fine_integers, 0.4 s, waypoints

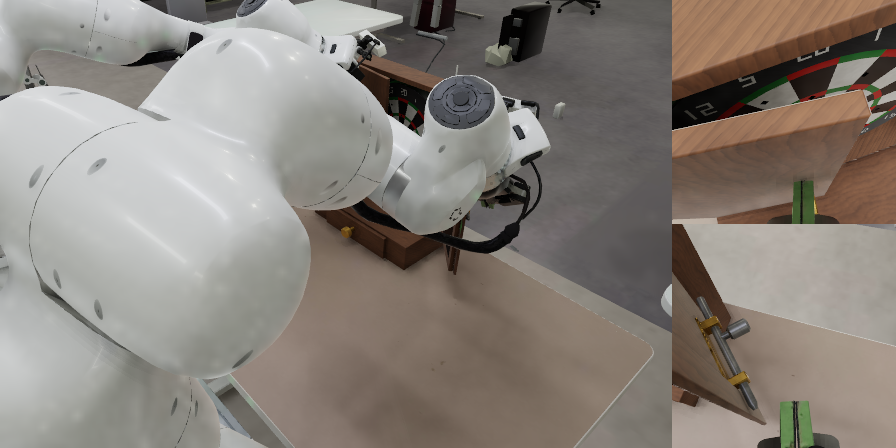R 586 -315 252, 65 21 -73, 32 -95 1, 0. L 644 18 257, 64 -20 -74, -29 -96 0, 1. Camera -81 -697 720, 54 61 -58, 75 -66 0
58573,-31482,25193,-27886,-4635,-10945,16,64413,1828,25718,28041,-4217,10760,53

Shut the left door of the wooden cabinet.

60495,-31287,25947,-27878,-4584,-10847,21,65201,1397,26078,27960,-4226,10792,53
